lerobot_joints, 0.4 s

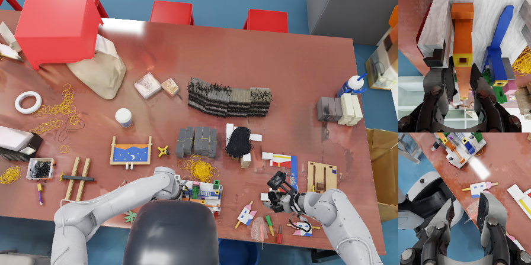R joints -9 0 0 -106 7 -35 46, 356 -297 252, 19 65 -74, 72 -60 -34, 33. L joints 34 -67 -14 -82 -134 35 61, 377 29 70, -1 -26 -97, 100 -5 1, 17. Camera 58 -50 1396, 44 2 -90, 8 -100 1
{"right_j1.pos": -8.6, "right_j2.pos": -0.1, "right_j3.pos": 0.5, "right_j4.pos": -106.4, "right_j5.pos": 7.1, "right_j6.pos": -34.8, "right_j7.pos": 46.2, "right_grip.pos": 27, "left_j1.pos": 33.7, "left_j2.pos": -66.9, "left_j3.pos": -14.2, "left_j4.pos": -82.5, "left_j5.pos": -133.6, "left_j6.pos": 35.3, "left_j7.pos": 60.8, "left_grip.pos": 14}

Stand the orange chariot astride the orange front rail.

{"right_j1.pos": -8.6, "right_j2.pos": -0.1, "right_j3.pos": 0.5, "right_j4.pos": -106.4, "right_j5.pos": 7.1, "right_j6.pos": -34.8, "right_j7.pos": 46.2, "right_grip.pos": 30, "left_j1.pos": 33.7, "left_j2.pos": -66.7, "left_j3.pos": -14.2, "left_j4.pos": -82.5, "left_j5.pos": -133.6, "left_j6.pos": 35.3, "left_j7.pos": 60.7, "left_grip.pos": 23}
